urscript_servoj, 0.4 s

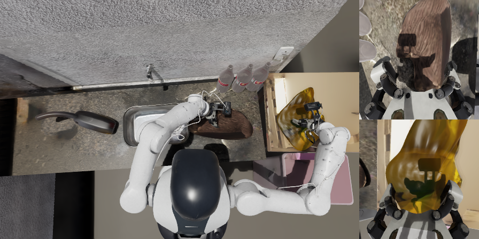R joints -140 -8 152 -76 -4 -30 61, 398 -632 124, 52 10 -85, 17 -98 -2, 120. L joints 141 106 -121 -74 -31 -36 -3, 409 -156 106, -6 -57 -82, -100 5 4, 120. Camera 154 -5 1357, 18 6 -98, 2 -100 -6
servoj([-2.4388, -0.1337, 2.6476, -1.3277, -0.0725, -0.5167, 1.0565]) # right
rq_move(0) # right
servoj([2.4539, 1.8428, -2.1186, -1.2830, -0.5386, -0.6316, -0.0569]) # left
rq_move(0) # left

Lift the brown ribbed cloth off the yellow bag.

servoj([2.4768, 2.0102, -2.0806, -1.2219, -0.5643, -0.6246, 0.0075]) # left
